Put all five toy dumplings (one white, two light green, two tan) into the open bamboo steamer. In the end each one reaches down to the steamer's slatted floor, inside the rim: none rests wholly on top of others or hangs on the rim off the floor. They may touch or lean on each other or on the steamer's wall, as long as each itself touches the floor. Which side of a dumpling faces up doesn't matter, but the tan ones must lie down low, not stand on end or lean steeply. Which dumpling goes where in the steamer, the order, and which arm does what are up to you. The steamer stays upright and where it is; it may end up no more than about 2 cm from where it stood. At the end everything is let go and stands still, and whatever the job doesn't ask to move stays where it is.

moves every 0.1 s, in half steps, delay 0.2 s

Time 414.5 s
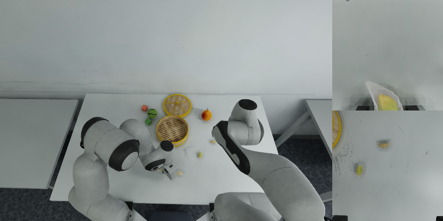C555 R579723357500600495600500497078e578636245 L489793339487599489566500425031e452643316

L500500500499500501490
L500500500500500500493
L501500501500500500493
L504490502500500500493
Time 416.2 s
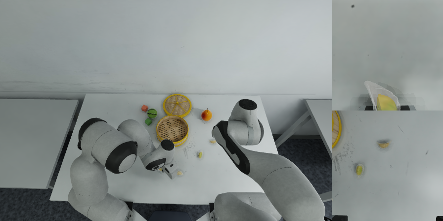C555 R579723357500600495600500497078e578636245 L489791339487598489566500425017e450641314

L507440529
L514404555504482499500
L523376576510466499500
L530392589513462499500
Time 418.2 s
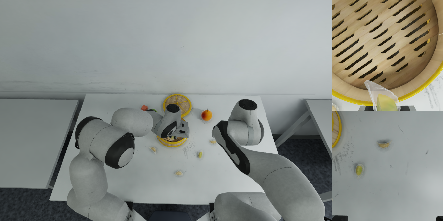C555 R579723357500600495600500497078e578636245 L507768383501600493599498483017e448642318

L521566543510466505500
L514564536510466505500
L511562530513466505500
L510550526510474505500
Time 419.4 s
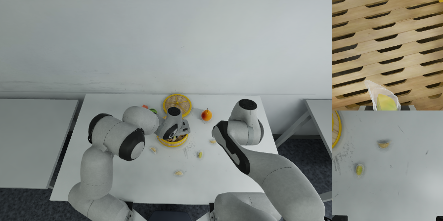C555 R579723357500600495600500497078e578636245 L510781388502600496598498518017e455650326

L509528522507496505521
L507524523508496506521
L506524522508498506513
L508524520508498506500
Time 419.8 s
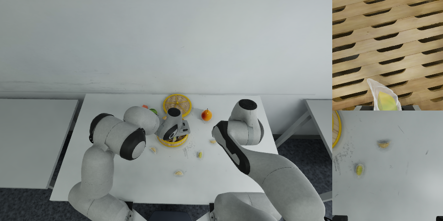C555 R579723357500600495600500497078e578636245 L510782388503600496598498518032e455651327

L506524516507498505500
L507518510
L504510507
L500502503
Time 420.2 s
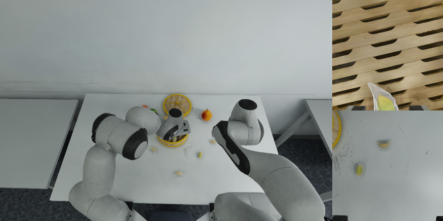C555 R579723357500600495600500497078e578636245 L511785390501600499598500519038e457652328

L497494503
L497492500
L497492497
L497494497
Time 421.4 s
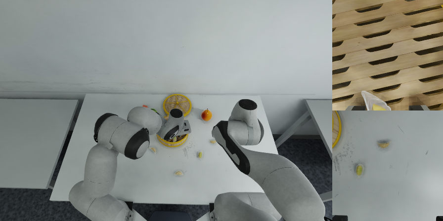C555 R579723357500600495600500497078e578636245 L512786391500600501598500520038e458654329

L496500496
hold
hold
hold
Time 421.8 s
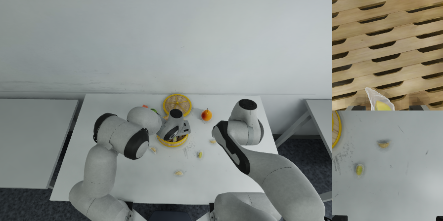C555 R579723357500600495600500497078e578636245 L511786391500600500598500519038e458653328

hold
L500470500
L500442500
L475416485500490497506
L452400468500480494506
L430426450500474492505
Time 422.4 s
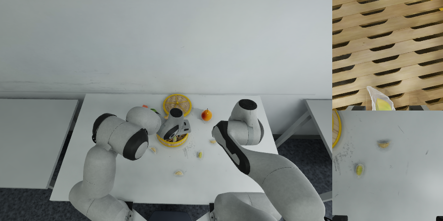C555 R579723357500600495600500497078e578636245 L511782391500600501598500520039e456651326

L415456436499472490500
L420482435499474490500
L422500435501472489500
L425508438502472487500
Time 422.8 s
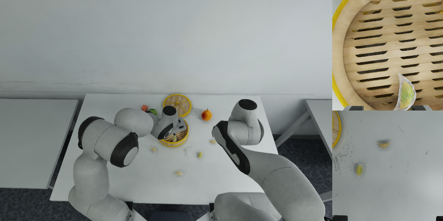C555 R579723357500600495600500497078e578636245 L501771387501600503595498530042e449642318

L442506450502476487500
L440504455503474489500
L444500459503472489500
L458498468502476490500
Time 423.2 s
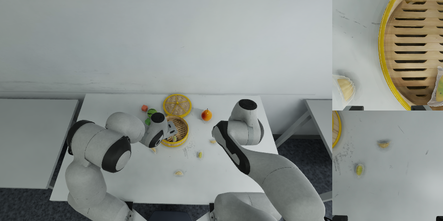C555 R579723357500600495600500497078e578636245 L488773378505600505590493542042e444638311

L462496470503476489500
L469496474505476490500
L471496477505478490500
L481496485502484493500
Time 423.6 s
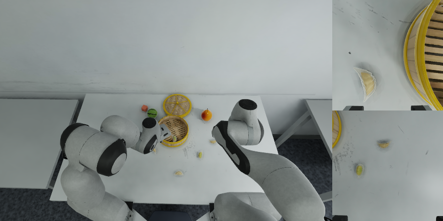C555 R579723357500600495600500497078e578636245 L482774373508599506585490552042e442636308

L484496488502484493500
L488494492503484492500
L488496492505484493500
L486496491505486493500
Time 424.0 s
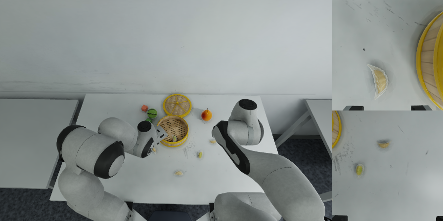C555 R579723357500600495600500497078e578636245 L478774370510599508580487559042e441635306

L489496494503490494500
L490496495503484494500
L489496497505480493500
L490496498505480493500
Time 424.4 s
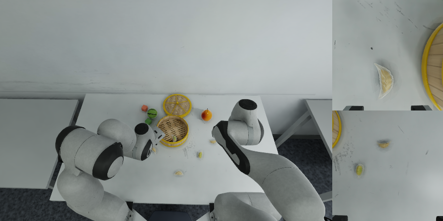C555 R579723357500600495600500497078e578636245 L476774369511599510575485564042e440635305

L494496497503486494500
L499496499502492496500
L501494501502496496500
L501494504
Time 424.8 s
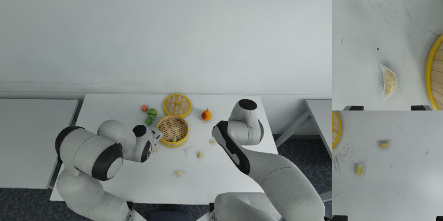C555 R579723357500600495600500497078e578636245 L474774368512598512569483570042e440635305

L501494504
L500496503
L500498503
hold
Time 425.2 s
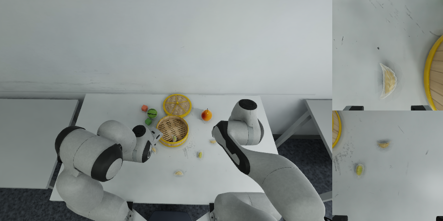C555 R579723357500600495600500497078e578636245 L474774368513598513568482571042e440635305

hold
hold
L500522508
L501542516
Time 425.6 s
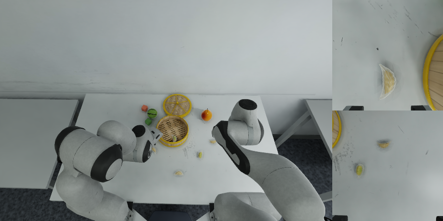C555 R579723357500600495600500497078e578636245 L474774368514598513568481571042e440635305

L503562519
L506578519499502501500
L510570518
L515568519
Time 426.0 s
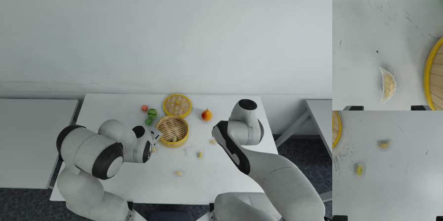C555 R579723357500600495600500497078e578636245 L473776369513598515569480570042e441636307

L516562521
L515552519
L513548518
L513546518
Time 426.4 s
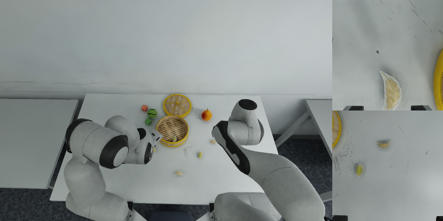C555 R579723357500600495600500497078e578636245 L474783370513598515569481570042e443640316

L512544516
L512538513
L512538513
L512538513
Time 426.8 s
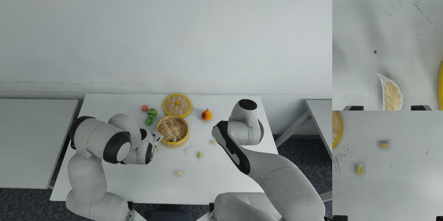C555 R579723357500600495600500497078e578636245 L474786371513598514569481570042e444642320

L512536513
L511534512
L511534512
L511530512
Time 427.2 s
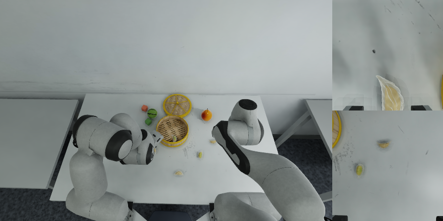C555 R579723357500600495600500497078e578636245 L475788371513598514569481570042e444644322

L508526512
L508524512
L508522512
L509522510
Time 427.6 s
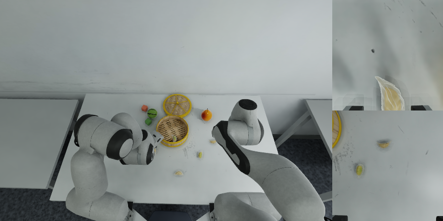C555 R579723357500600495600500497078e578636245 L475789371513598514569481570042e445645324

L508522509
L505518506
L503510503
hold
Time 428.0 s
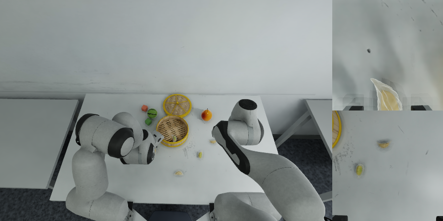C555 R579723357500600495600500497078e578636245 L476791372513598514569481570042e445646326

L499496501
L499494501
L499494501500502500489
L499494501500502500489
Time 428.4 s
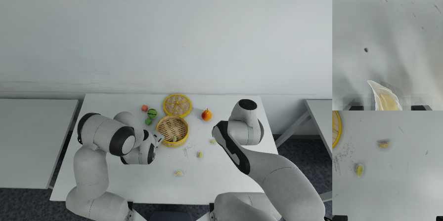C555 R579723357500600495600500497078e578636245 L476793372513598513569481570042e446648327

L499494501500502500480
L499496499500502500493
L500496497500502500483
L499494496500502500491
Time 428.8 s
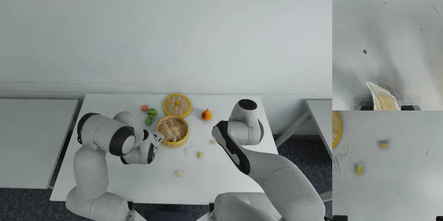C555 R579723357500600495600500497078e578636245 L476793373513598514569481570021e445648327

L499496496500500500491
L499496496500500500491
L497486494
L496476493
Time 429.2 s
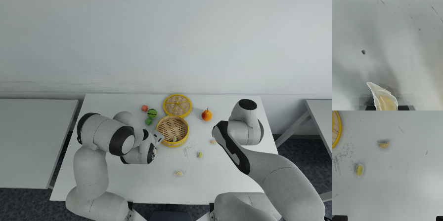C555 R579723357500600495600500497078e578636245 L476793373514598514570481569016e445648327

L496476493
L496478493
L495480491
L495484488
L495486488
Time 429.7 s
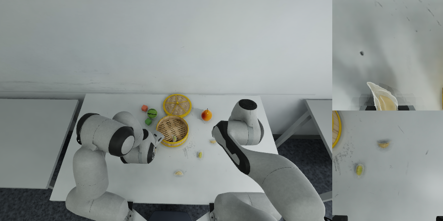C555 R579723357500600495600500497078e578636245 L476792373514598514570480569016e445647327

L495486488
L496486490
L497488494
L500492497
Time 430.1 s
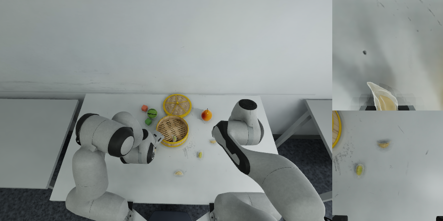C555 R579723357500600495600500497078e578636245 L476791373514598514570481569016e445646326

hold
hold
L503504500
L503504500
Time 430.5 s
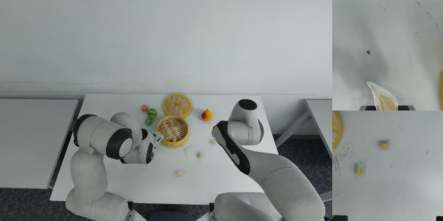C555 R579723357500600495600500497078e578636245 L475789372513598514570481569016e444645324

L501504501
L501504501
L501504501
L501504501
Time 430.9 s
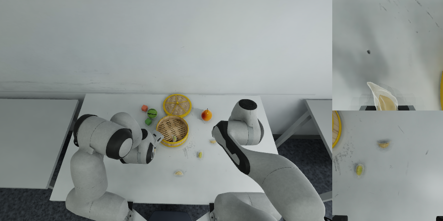C555 R579723357500600495600500497078e578636245 L475789372513598514570481569016e444645324

L501504501
L501504501
L501504501
L501504501
L501504501
L501504501
L501504501
L501504501
L499488499500500500506
L496472496
L489446491
L485422487499500501500
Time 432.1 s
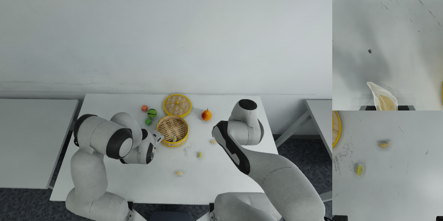C555 R579723357500600495600500497078e578636245 L475789372513598513570481569016e444644323

L486388496497500503500
L487362506497500506500
L504382531498500507500
L522412548
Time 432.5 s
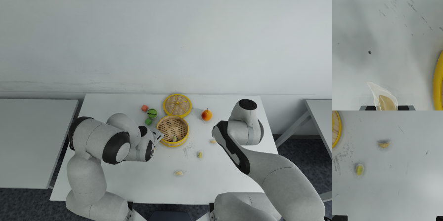C555 R579723357500600495600500497078e578636245 L475783373513599511570483570016e443641317

L536450564498500504500
L530482554
L534498564496500504500
L536508573495500507500
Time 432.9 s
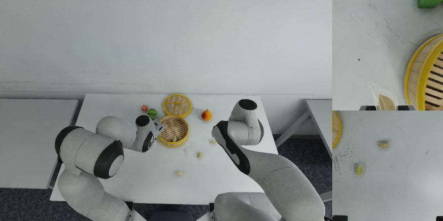C555 R579723357500600495600500497078e578636245 L478769379511599510570485570016e440635307

L543510586495500507500
L535508568497500506500
L536508573497502506500
L539506576495502507500
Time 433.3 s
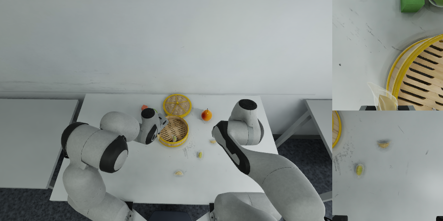C555 R579723357500600495600500497078e578636245 L483769388509599508570487571016e443638312

L536502575495502507500
L541504584495500507500
L544510590497500508500
L533510572497502508500
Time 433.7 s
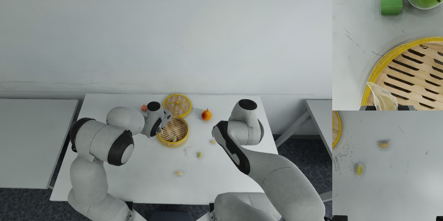C555 R579723357500600495600500497078e578636245 L489770398508600506570490571016e446642318

L529526565497502508500
L526536555497502508500
L518532543497500508500
L512534535497500508500
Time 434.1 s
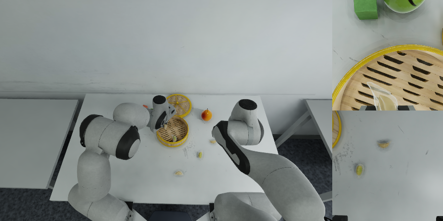C555 R579723357500600495600500497078e578636245 L494772407506600503570494571016e450647325

L509532527497502508500
L505528523498502507500
L503518519498502507500
L501514516501502507500
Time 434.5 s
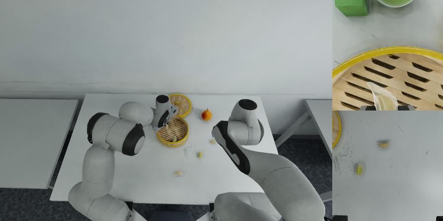C555 R579723357500600495600500497078e578636245 L496778410504600501570497571016e453653330

L499510514501502507500
L499508511501500507500
L499508511
L499508511
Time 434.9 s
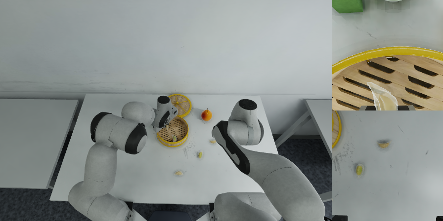C555 R579723357500600495600500497078e578636245 L496782411502600499570499571016e455655332

L499508511
L498504513
L499498514
L499494514503502503522
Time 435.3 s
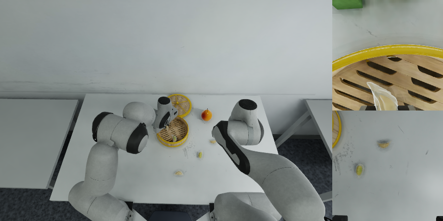C555 R579723357500600495600500497078e578636245 L496784411502600498570500571016e455657333

L501492513503502503522
L501492513503502503514
L499492511
L498494510
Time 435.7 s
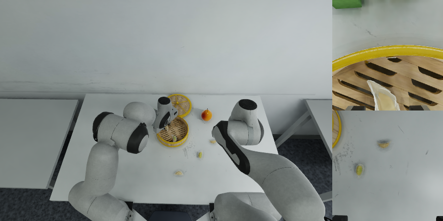C555 R579723357500600495600500497078e578636245 L496785411502600498570500571039e456657334

L500496506
hold
hold
hold
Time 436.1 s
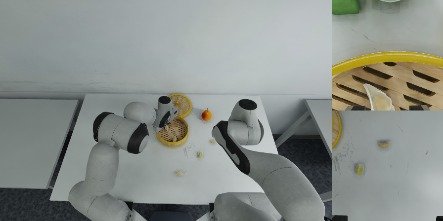C555 R579723357500600495600500497078e578636245 L496784413501600500571500571039e456657334

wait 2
R500514508500486500474 L497470500
R499530517500470500474 L496440498
R499532520500470500487 L494436497
R499544528500468500508 L480420483501500499539
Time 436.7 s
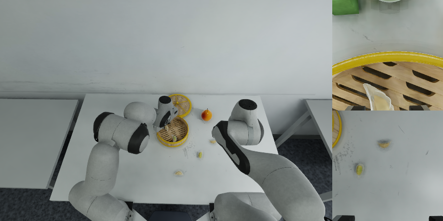C555 R579723357500600495600500500055e578636245 L496784413500600499571500571039e456657333

R498552534500466500500 L462414470501500499539
R501558540500462500500 L445412458501500499525
R502564541500462500500 L426422443
R502568544500462500500 L414434432
